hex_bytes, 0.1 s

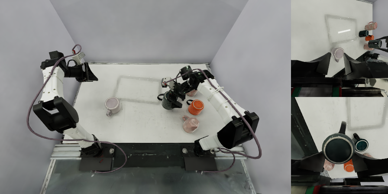R 164 661 375, -52 85 8, 24 5 97, 83. L -324 610 496, 55 65 52, 83 -51 -25, 46. Camera 858, 0 86 51, 100 0 0

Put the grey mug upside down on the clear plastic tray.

85186187E7D77FF8413D97FF7FD7FD7F98017FD726
